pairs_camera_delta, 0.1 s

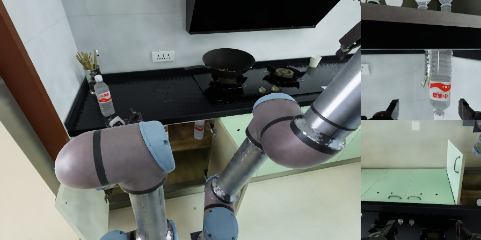R 462 -177 505, 2 38 93, -98 17 -5, 88. L -271 -34 862, -46 -64 62, -89 28 -37, 87. Camera 583, 0 -79 -61

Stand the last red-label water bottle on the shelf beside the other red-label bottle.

L: position x=-13 y=-9 z=+6 rotation rx=-1.3 ry=+0.4 rz=-0.5 grip=+1
